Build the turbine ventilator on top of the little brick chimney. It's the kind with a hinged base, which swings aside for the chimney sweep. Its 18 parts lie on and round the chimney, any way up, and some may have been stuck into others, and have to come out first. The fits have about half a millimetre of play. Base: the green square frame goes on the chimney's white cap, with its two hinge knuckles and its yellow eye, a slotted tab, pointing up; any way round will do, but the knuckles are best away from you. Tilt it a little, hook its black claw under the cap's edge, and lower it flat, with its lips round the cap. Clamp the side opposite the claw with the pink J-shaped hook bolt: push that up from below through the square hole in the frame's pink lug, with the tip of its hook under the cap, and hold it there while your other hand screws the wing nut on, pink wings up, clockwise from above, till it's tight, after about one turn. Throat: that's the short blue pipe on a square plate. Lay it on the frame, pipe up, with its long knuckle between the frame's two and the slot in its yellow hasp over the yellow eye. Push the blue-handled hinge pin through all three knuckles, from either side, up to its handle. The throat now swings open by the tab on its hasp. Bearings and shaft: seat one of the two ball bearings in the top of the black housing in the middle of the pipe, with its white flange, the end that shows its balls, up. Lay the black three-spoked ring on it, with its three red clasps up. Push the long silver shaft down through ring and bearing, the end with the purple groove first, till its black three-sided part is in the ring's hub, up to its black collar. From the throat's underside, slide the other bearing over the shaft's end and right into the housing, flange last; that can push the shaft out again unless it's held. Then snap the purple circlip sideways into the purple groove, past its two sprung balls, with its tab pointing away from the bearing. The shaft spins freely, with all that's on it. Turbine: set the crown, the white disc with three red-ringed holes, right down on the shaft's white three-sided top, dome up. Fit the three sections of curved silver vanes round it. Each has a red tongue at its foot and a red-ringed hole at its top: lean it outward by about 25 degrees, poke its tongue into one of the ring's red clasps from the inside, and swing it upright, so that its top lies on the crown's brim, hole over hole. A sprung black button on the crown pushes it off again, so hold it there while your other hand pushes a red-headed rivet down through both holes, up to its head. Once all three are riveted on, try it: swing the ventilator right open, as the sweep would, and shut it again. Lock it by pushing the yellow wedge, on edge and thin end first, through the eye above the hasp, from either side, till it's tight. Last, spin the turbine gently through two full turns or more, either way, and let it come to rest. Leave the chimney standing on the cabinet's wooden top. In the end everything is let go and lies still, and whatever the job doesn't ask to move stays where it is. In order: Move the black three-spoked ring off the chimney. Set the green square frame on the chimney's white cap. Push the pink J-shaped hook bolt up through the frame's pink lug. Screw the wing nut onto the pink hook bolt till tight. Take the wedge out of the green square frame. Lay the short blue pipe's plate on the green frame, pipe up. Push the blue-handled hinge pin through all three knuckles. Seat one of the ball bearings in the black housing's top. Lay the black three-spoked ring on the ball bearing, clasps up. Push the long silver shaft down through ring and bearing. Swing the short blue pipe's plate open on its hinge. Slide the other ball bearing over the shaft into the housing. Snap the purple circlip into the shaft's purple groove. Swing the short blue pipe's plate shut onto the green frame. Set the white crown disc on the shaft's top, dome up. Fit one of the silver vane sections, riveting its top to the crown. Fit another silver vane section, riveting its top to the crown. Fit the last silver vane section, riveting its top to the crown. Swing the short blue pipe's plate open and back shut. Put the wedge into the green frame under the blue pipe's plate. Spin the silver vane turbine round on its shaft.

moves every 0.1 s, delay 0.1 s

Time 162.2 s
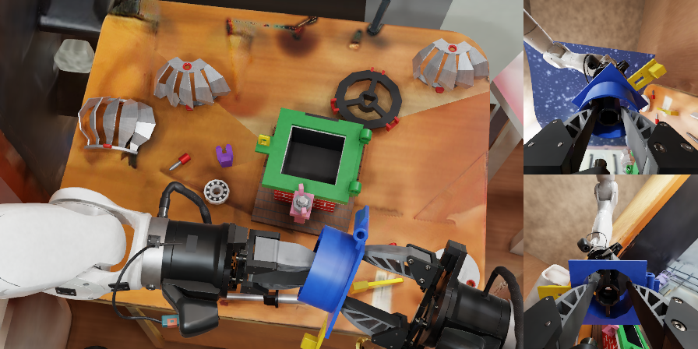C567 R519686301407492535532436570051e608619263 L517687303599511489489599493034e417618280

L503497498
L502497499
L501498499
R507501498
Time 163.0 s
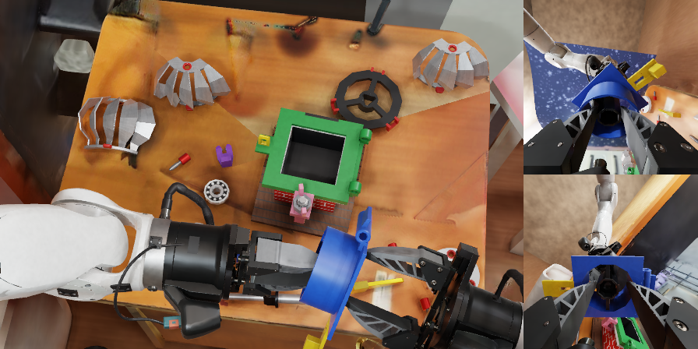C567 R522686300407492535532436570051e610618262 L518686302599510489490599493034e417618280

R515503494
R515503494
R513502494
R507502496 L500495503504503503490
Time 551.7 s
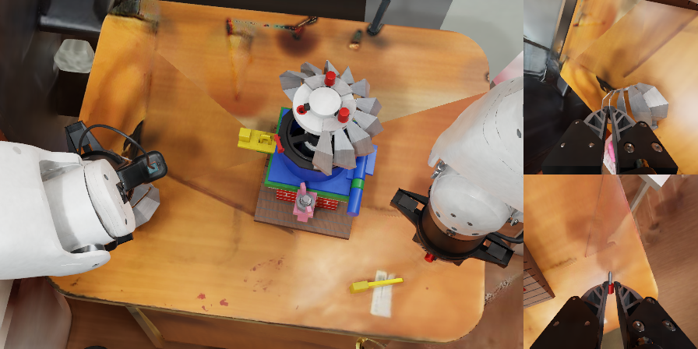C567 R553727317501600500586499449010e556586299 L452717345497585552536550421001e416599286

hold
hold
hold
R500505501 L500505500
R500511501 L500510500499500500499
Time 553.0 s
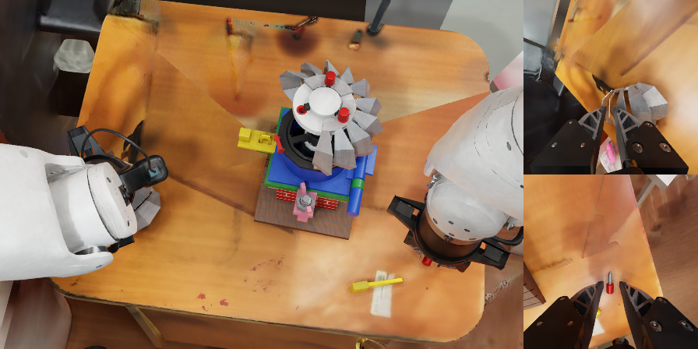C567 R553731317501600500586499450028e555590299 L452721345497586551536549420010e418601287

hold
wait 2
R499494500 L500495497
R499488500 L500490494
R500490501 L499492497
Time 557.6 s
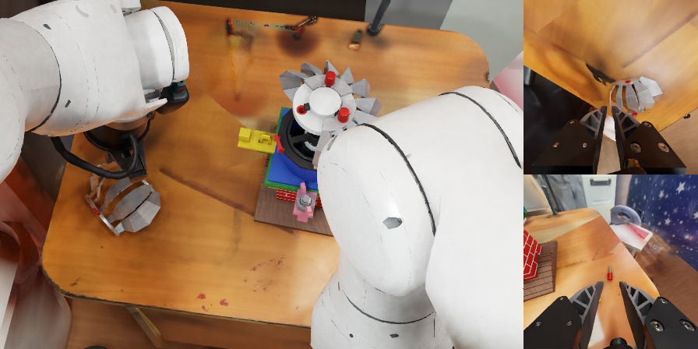C567 R549724311538569562585500447028e525603291 L451715349476597503539513409008e448594298

R504506505 L497509500
R503506504 L498508500
R503505504 L498507500
R503505504 L498505501
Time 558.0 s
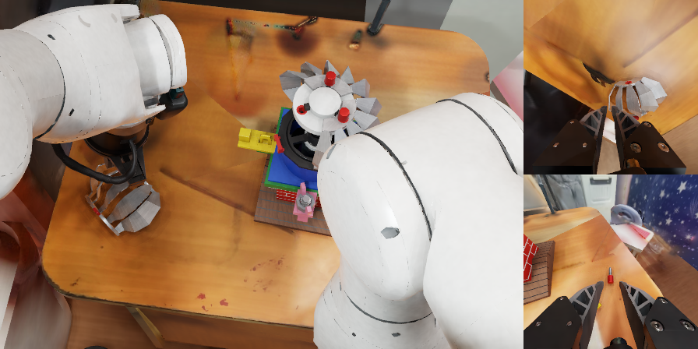C567 R550726313538569562585500448028e525604291 L450718349476597503539513409008e449597297

R503504504 L498505501
R503504503 L498505501
R503503503 L498505500
R503503502 L498504500
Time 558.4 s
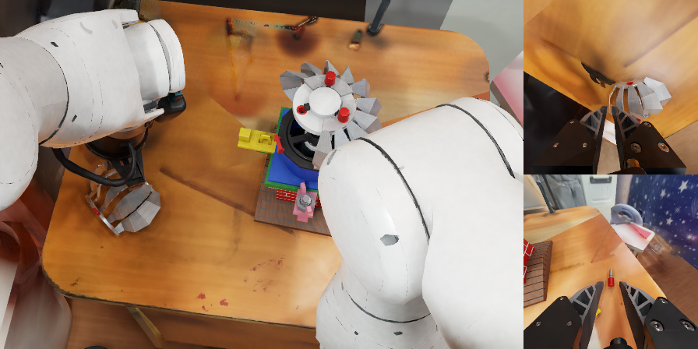C567 R551728315538569562585500448028e525606291 L450721349476597503539513409008e449599297

R502503502500499500500 L499503500
R502503501 L499502500
R502503501 L499503501
R501503502 L499504501
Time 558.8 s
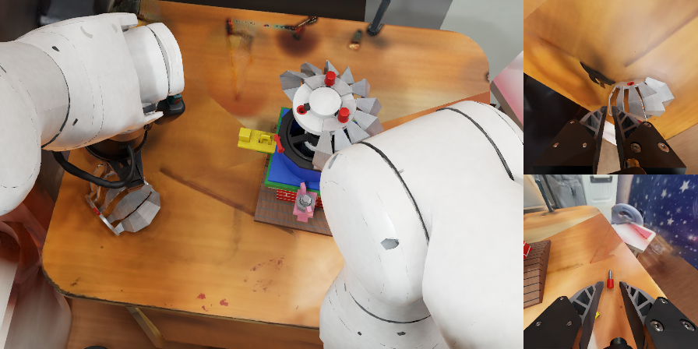C567 R552729315538568562586500448028e525607291 L449722349476597503539513409008e449600297

R502503502 L499504500
R502503502 L499503500
R503503502 L498503500
R502503502 L498503501
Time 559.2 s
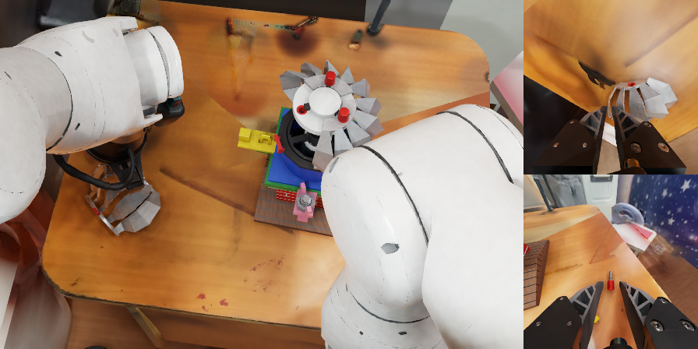C567 R552730317537569562586500449028e525608290 L449723349476597503539513409008e449602297

R502502501 L499502500
R501501501 L499502500
R502502502 L499503500
R502502501 L499502501
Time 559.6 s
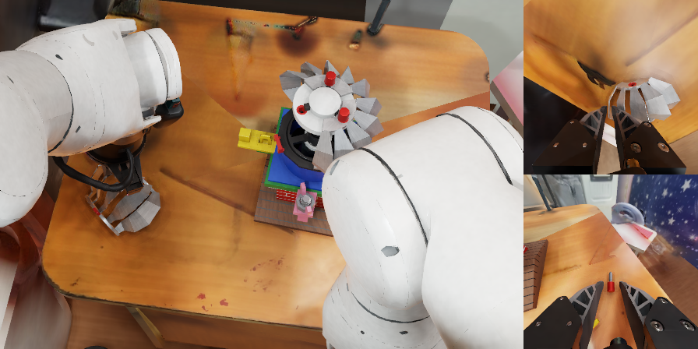C567 R553731317537569562586500448028e526608290 L449724349476597503539513409008e449603297

hold
R501500499500500500472 L500500501500501500495
R500500500500500500472 L500500500500501500495
R500500499500500500486
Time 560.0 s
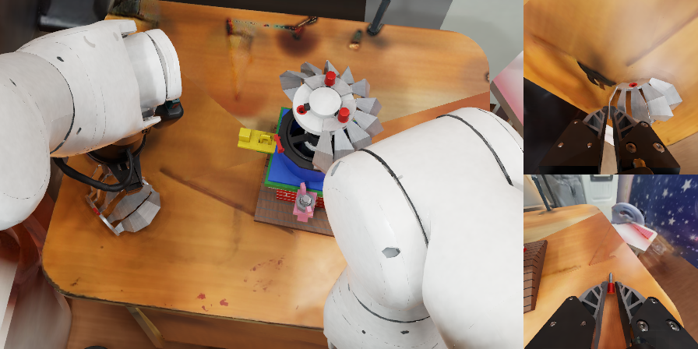C567 R553731318537568563586500449011e526608290 L449725349476597503538513408001e450603296

R500500499500500500490
R500501499500500500490
R501501499500500500490
hold
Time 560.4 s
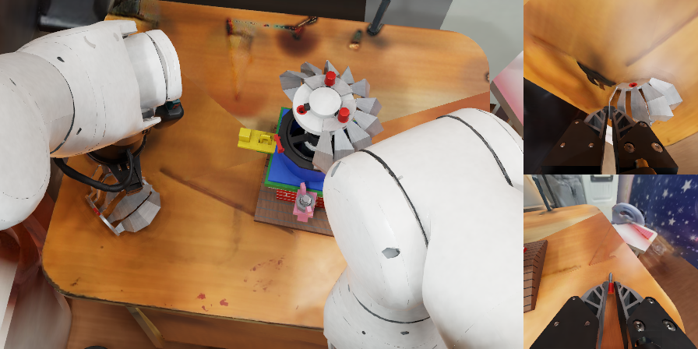C567 R553731318537568563586500449011e526608290 L449725349476597503538513408002e450603296

hold
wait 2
R500494499 L500495500501500499500
R500488499499501501490 L501489500
R499484501 L503486501501500498500
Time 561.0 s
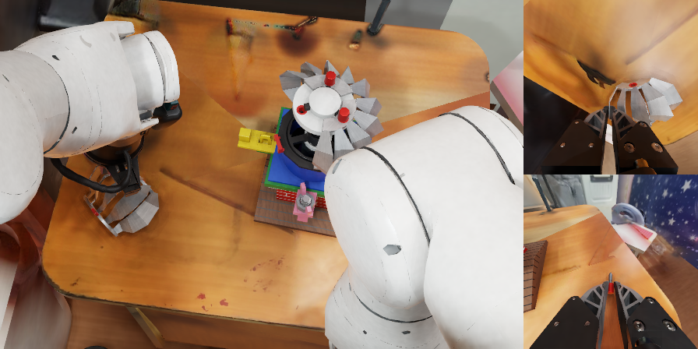C567 R553730317537569563586500449011e526607291 L448723349476597504538513408002e448602297

R499484502499501501490 L504486501501501497500
R499485501 L502487500
R499487501499500501490 L503489500501500498500
R498487500499500502490 L504490500502500497500
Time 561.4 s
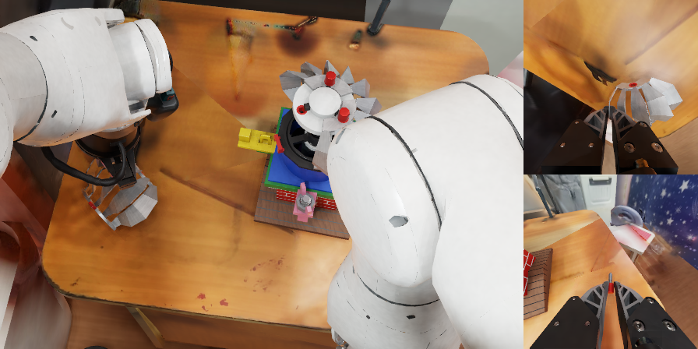C567 R553723317537570561585501448010e526600292 L449718349479598506537513408002e445595297

R498486501499501503491 L504490501502500496500
R499485502498502503491 L505489501502501495500
R499484502498501503491 L505489501502501496500
R498483502499501502491 L505489500502501496500
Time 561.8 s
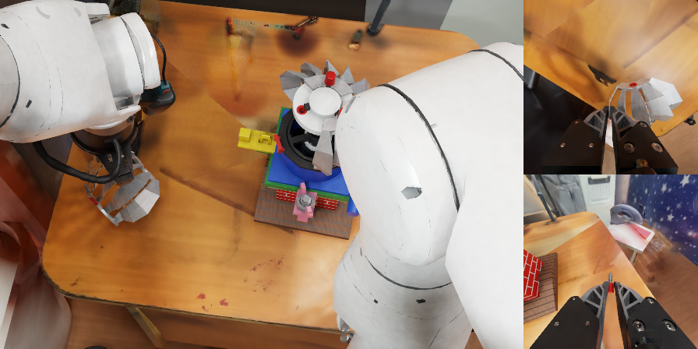C567 R552718318535573559584503446010e527593294 L450713349484598509537514408002e441589297

R498484501498501502491 L506489500502501495500
R498485501498501503491e508480503 L504489500502500496500
R499485502499501503491e511480503 L505490501502500496500
R499485501498502503491 L506491501502501495500
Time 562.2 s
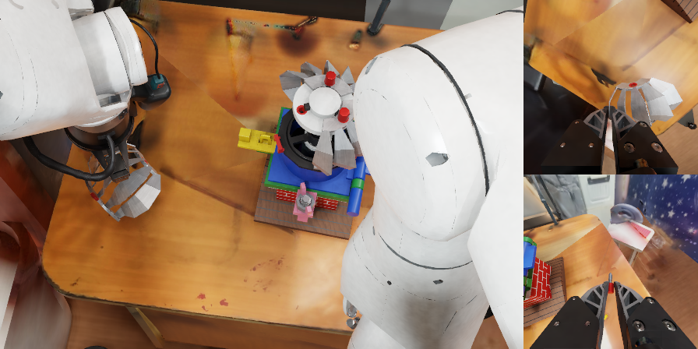C567 R552712318533576556583505445010e529585294 L452709349490599512537514408002e437585296

R497485502497501503491 L505490501503501495500
R497483503498501503491 L505490501503501495500
R497483502498501503491 L506490500502501495500
R497484502498501503491e513479500 L506490501503501496500
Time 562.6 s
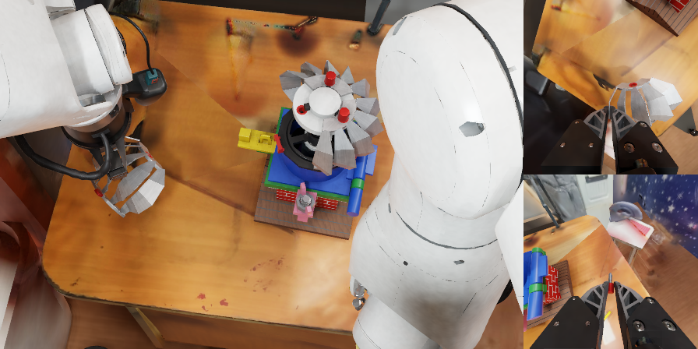C567 R551706318530580552582506443010e531576294 L453706349498599515537515408002e433581294

R498484503498502503491e516480501 L506490502503501496500
R498488502499502503491 L505493501502501496500
R496488502499501503491 L504493501502501496500
R496487501498501503491 L505492501502501496500
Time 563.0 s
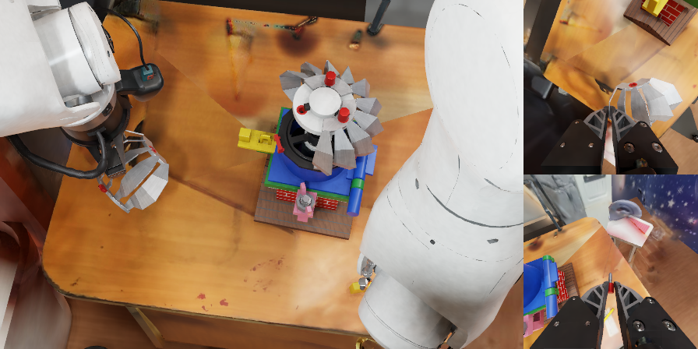C567 R550701319528582550580508441010e536569294 L455703349503598518537516408002e429578293

R496484504498501504491 L506491502503500495500
R496484503498501504491e515480496 L506491501503501495500
R497484503498502503491e516481496 L505491500502501495500
R496485503497502504491 L506491501502501495500
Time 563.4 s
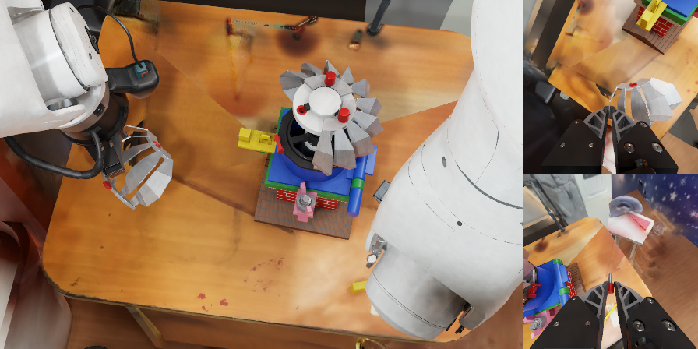C567 R549696320525585546578510439010e539562292 L457699349510597522537516408002e426576291

R495485504498501504491 L506491502503501496500
R497488503 L505493501502501497500
R496489502498501503491 L505494501502501496500
R495487502497502504491 L506493501503501495500
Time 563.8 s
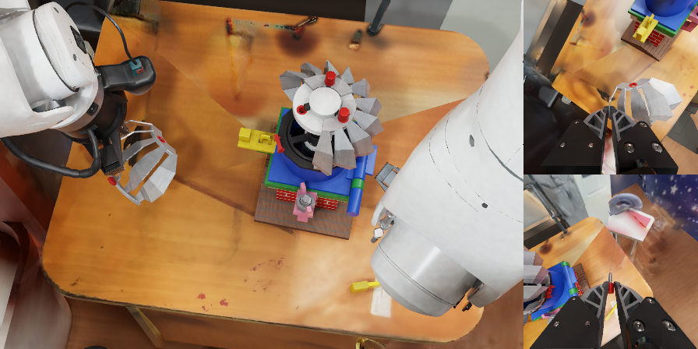C567 R547692320522587543577512437010e542556290 L458697349515596524536517408002e423575289

R495484505498502504491 L506492501503500495500
R494485504497501504491 L507492501503501495500
R494485504497501504491 L506492502503501495500
R494485505498502504491 L506491501503501495500
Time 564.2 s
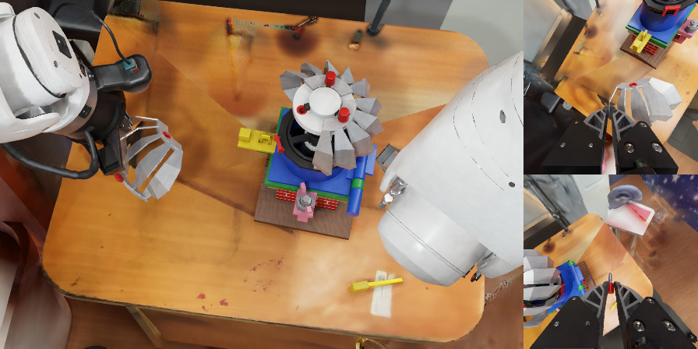C567 R545686321517591538574513434010e545550287 L461694349523593528537518409002e419574287

R495486505499502504491 L506491502503501495500
R494486506498501504491 L507492501502501495500
R493486506497501504491 L507493501503501495500
R492485508498502505491 L508492501503501495500
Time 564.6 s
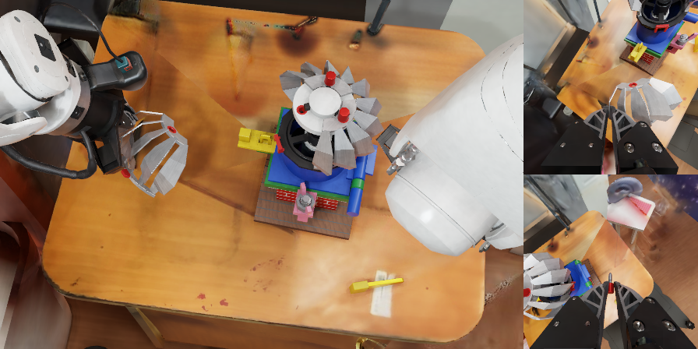C567 R543681323513593533571515432010e548545284 L463691350530590531537519409002e416573285

R493485507498502505491 L507492501503501494500
R493486507498502504491 L507492502504501494500
R492486507498502504491 L506493502503501495500
R495490505499501503491 L505495501502501497500
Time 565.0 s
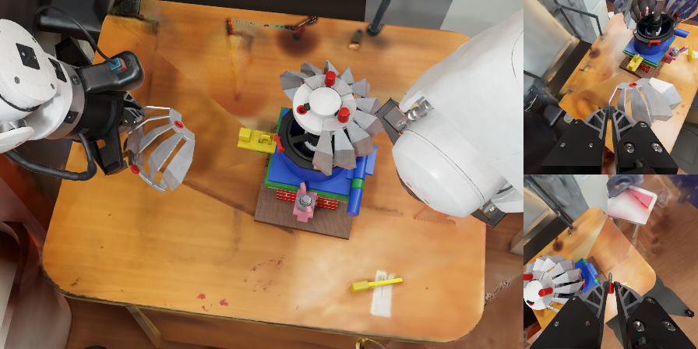C567 R540676325507595529568516429010e552541281 L466688350537586534537520409002e413574283

R495490506498501504491 L506494502502501496500
R493489505497502505491 L508493501503501494500
R492487509498503505491 L508493501503501494500
R491488507497502505491 L508494500503501494500
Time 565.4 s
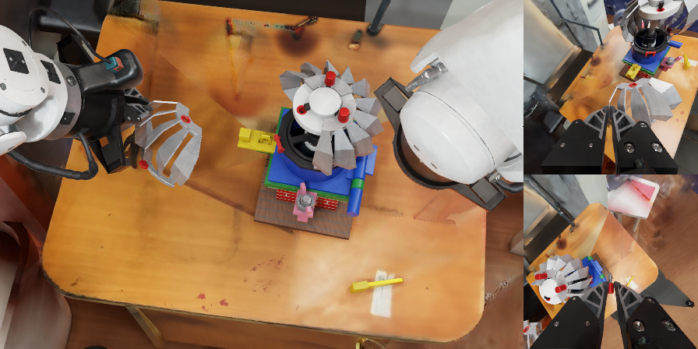C567 R538673326503597525566517427010e554540280 L468686350543583537537521409002e411574282

R491487508497502505491 L508494501504501493500
R493489506498502504491 L506496500503501495500
R492490507498502504491 L506496500502501495500
R491490507497502505491 L509495500503501494500
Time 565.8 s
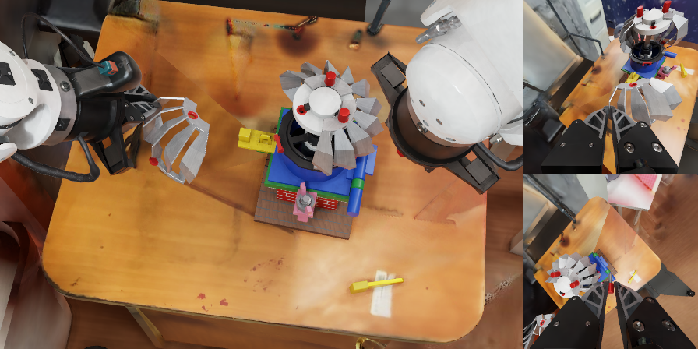C567 R535668328496598520562518423010e558539279 L471683350551576540538522410002e409576280

R490489509497502506491 L508495500504501493500
R490489508496503507491 L509495500504501493500
R490491507497502506491 L507496500503501494500
R490492507496502506491 L509496500503502493500
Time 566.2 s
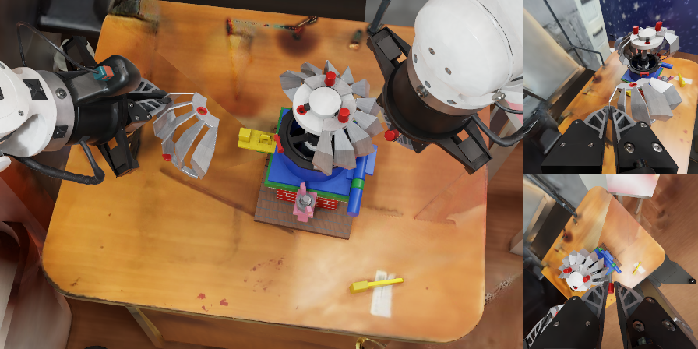C567 R531664331488598515557519420010e561540279 L474681350559569543538523410002e407578279

R489492507495503506491 L510496501504501492500
R489492509496503507491 L509496501504501492500
R488493508496503507491 L509496501504502492500
R493496505497502504491 L505497501503501495500
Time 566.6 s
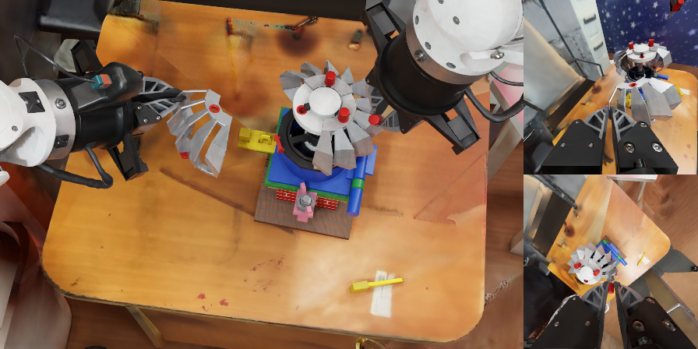C567 R526661334479597509551519416010e564542280 L479679350568558545538524411002e406581279

R492496505497502505491 L505498501503500495500
R489495506495503507491 L509496502505501492500
R488495509495503508491 L510498501505502491500
R489496508496502507491 L507499501504501493500
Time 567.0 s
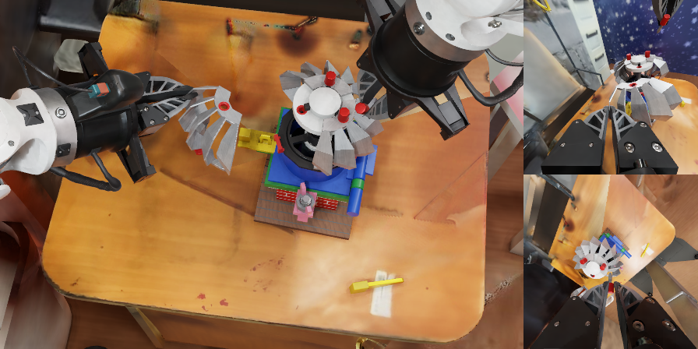C567 R523660336471596504547518413010e567545283 L482678350574548546539525411002e405585279

R490498507495503507491 L508499501504501492500
R488499507494504508491 L511498501505502490500
R488499508494504508491 L510500501505502490500
R492499506497502506491 L506500502504501494500
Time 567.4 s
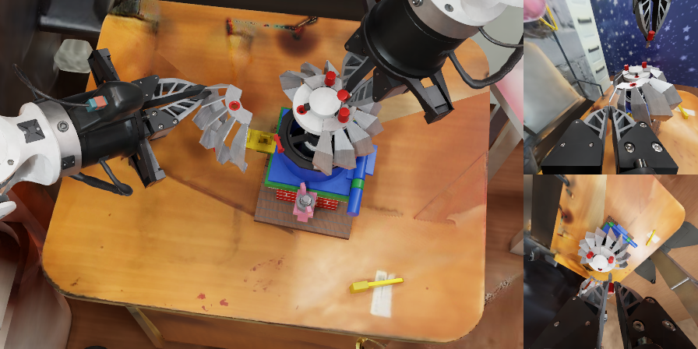C567 R519659338462592498541515410010e569549285 L486677350580536547540525412002e406591280

R493501505497502506491 L505501502504501494500
R492502505495503507491 L508499502505501492500
R492503505495503507491 L508502501504501492500
R492502505496503507491 L507500501504501493500
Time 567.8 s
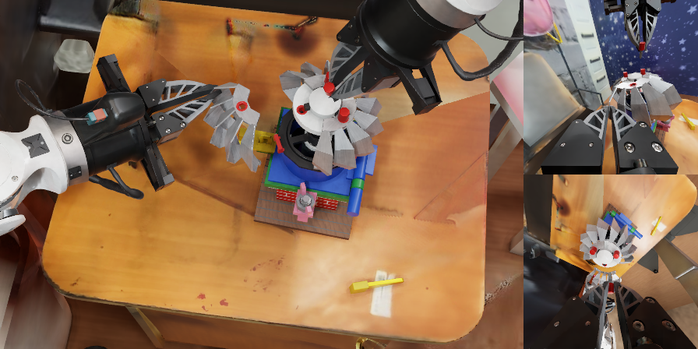C567 R515660341452587494535513407010e571555288 L489677350585523548542526413002e408598280

R495501503497502504491 L503501501502501496500e497516495
R496502502497501503491 L503501501502501496500e497518493
R495502502497502505491 L503501502503500494500
R496504502497502505491 L505502501503501494500
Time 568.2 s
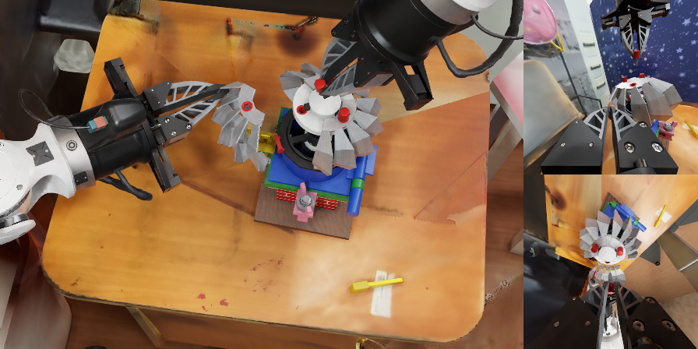C567 R513661342446584492532511406010e572559290 L491677350587514547543526413002e408604280

R496504502497502504491 L505502501503501495500
R495502502497502504491 L504501502503500496500e500519494
R497502502497501504491 L503501501502500496500e499520491
R498501502498501503491 L500501501501500497500
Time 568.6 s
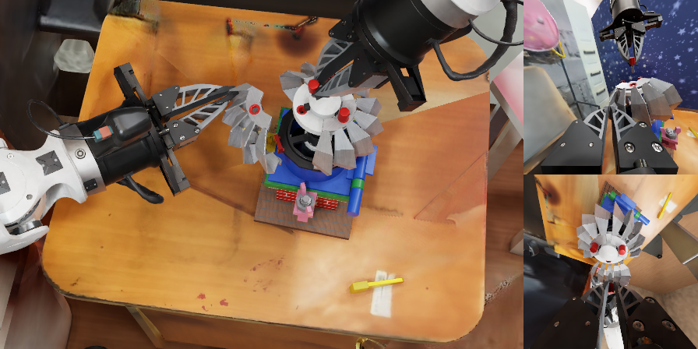C567 R512662343442580490529509405010e573563292 L493678350588507546543527414002e410610279

R498502501499501503491 L501501501502500497500
R497502501498501503491 L503501501502501496500
R498503501498501503491 L503502501502501497500e502518492
R498502501498501503491 L502501502502500497500e500519490
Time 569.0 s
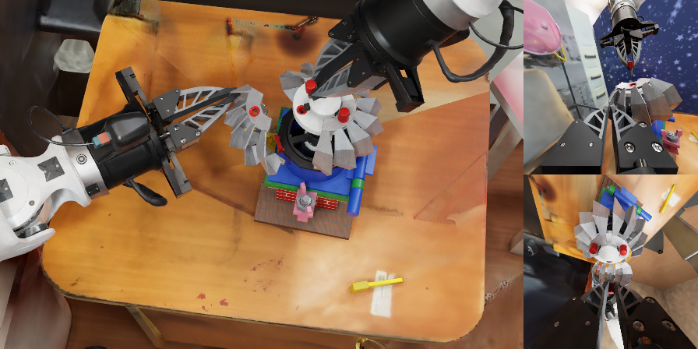C567 R511664343438577489527507404010e574567293 L494678350589501545543527414002e411615278

R498502501498501503491 L500502502501499496500
R497502501498501503491 L502502500502501496500
R498503501498501503491 L503501501502501496500
R498503501498501504491 L501502502502500497500e504517492
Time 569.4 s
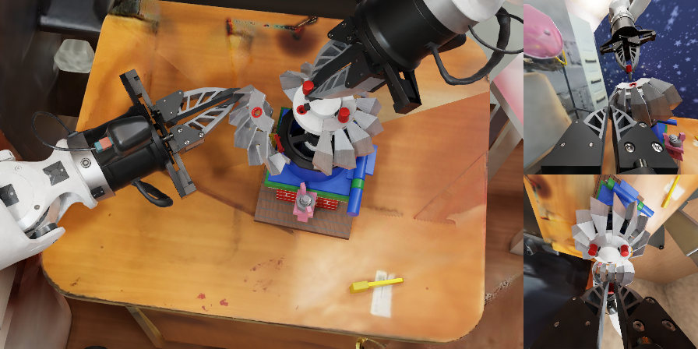C567 R511665343435575488525506403010e575569293 L495678350589496544544527414002e412620276

R498502501498501504491 L502501501502500497500e503519489
R498502501498501502491 L500502501501499497500
hold
hold
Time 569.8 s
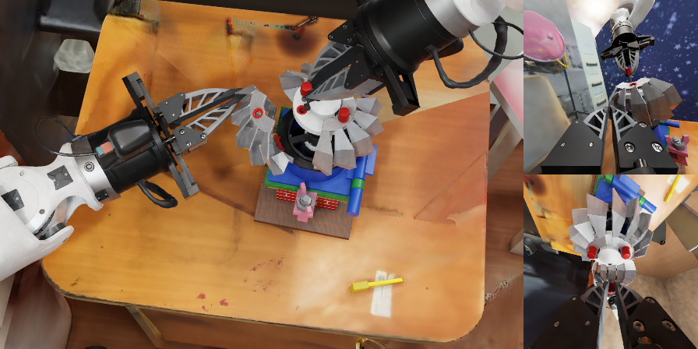C567 R511666344432572487523504403010e575572294 L495679350589491544545527415002e414626273

hold
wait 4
L504501502
L507502503
L507502502
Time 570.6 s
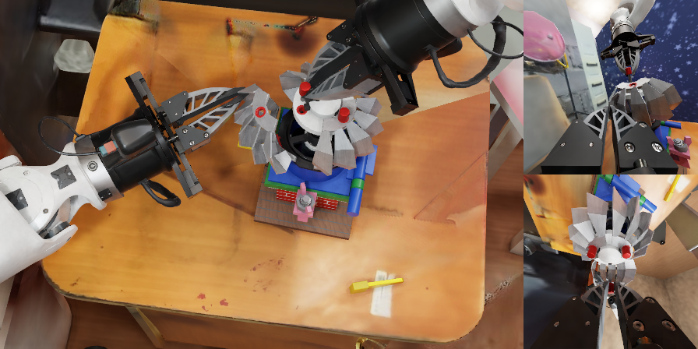C567 R510666344432572487523504403010e575573294 L497679351589491544545527415002e415627273

L505502503e503511493
L505502503499500499500e503513491
L504502503
L503502503
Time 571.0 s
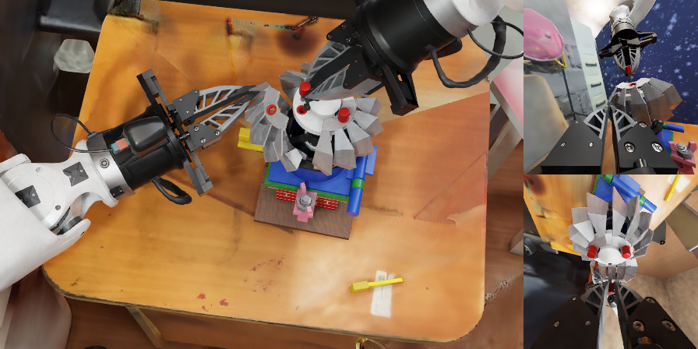C567 R510666344432572487523504403010e575573294 L499680352589490544545526414002e417630272

L503501502
L503501502e501508494
L502501501e500508493
hold
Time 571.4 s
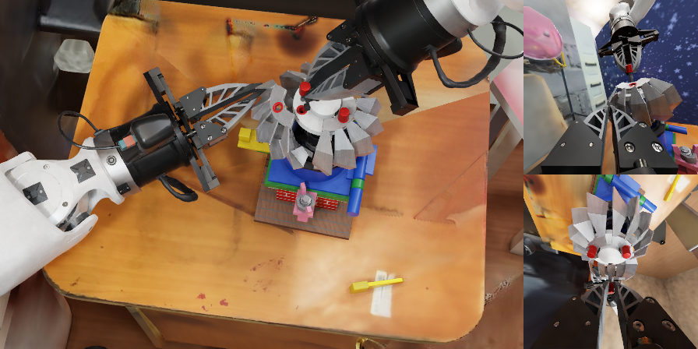C567 R510666344432572487523504403010e575573294 L501680353589490544545526415002e418632271

L500503500
L500504500
L500504500
L500504500
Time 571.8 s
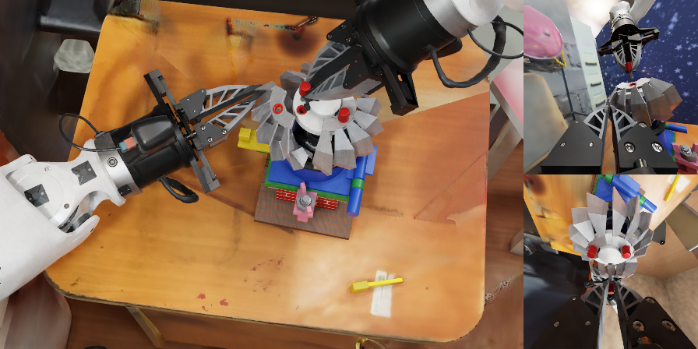C567 R510666344432572487523504403010e575573294 L501681352589490544545526415002e419633270

L500504500e503509493
L500504500e503511491
L499504501
L500503500
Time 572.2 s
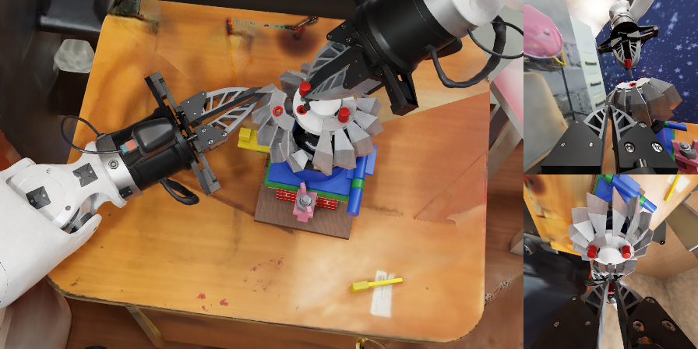C567 R510666344432572487523504403010e575573294 L501682352589490544545526415002e420636269

L500503500
L500503500
Le501504496
L498501499e500505494
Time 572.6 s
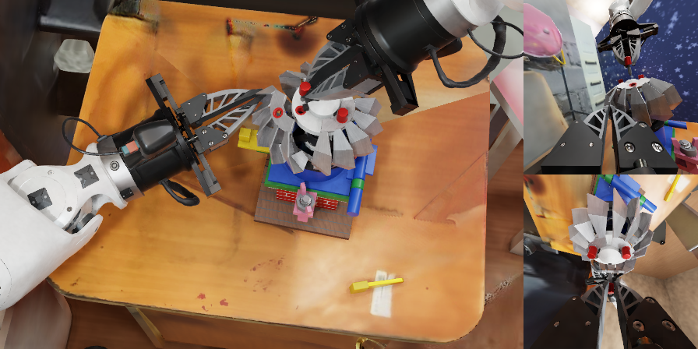C567 R510666344432572487523504403010e575573294 L501683353589490544545526415002e421637269

L497501499
L497502498
L496502499500500502500
L497501499
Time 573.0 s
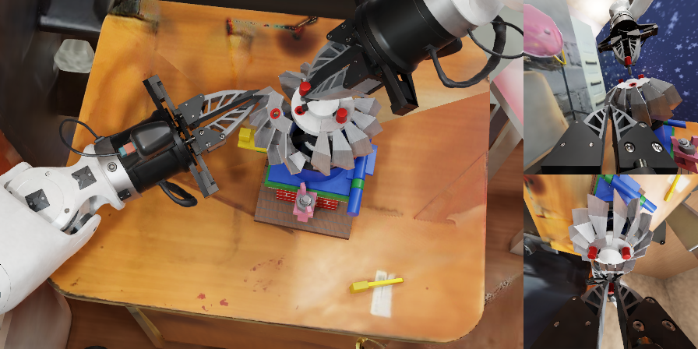C567 R510666344432572487523504403010e575573294 L500683352589490544545526415002e421638267

Le497503494
Le499503495
hold
hold
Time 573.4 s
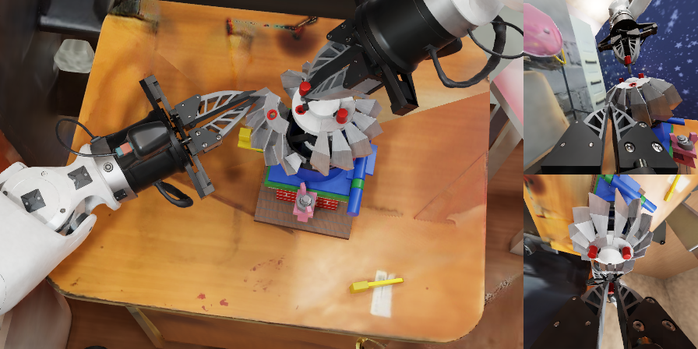C567 R510666344432572487523504403010e575573294 L499684352589491544545527415002e420638266

hold
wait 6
L502500501499500504500
L503500501497501508500
L504498501497502508500
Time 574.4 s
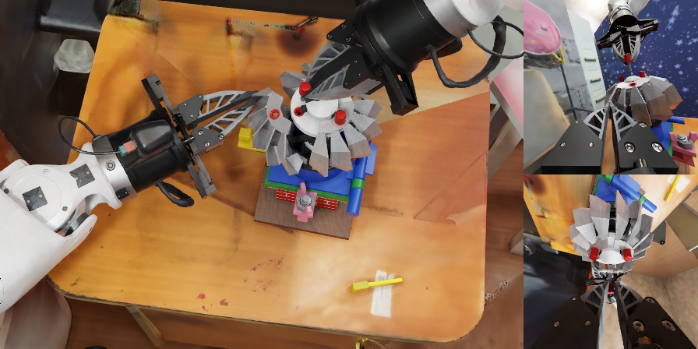C567 R510666344432572487523504403010e575572294 L500684353590498544543527414002e418637266

L504498501498502508500
L503498500499501505500
L502498499499501504500
L502500499498500506500
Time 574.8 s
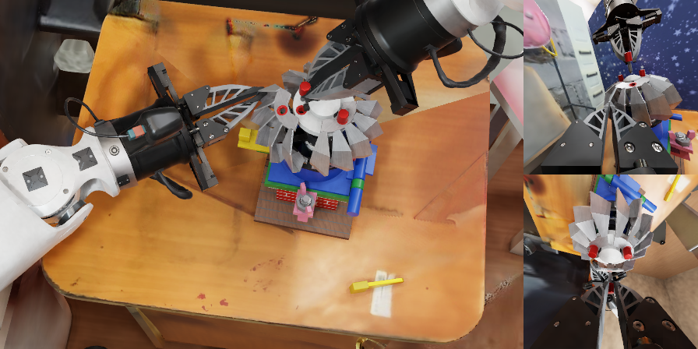C567 R510666344432572487523504403010e575572294 L501684353590507542539528412002e414633266

L502499501499500507500
L503499500499501507500
L503499500498500507500
L503499500498500507500
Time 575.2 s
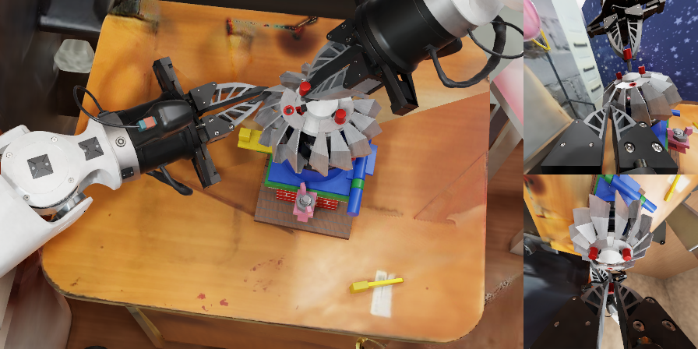C567 R510666344432572487523504403010e575572294 L502683353589517543537530412002e411630267

L503499500498501507500
L503499500499501507500
L503499500499500505500
L503499500499500505500
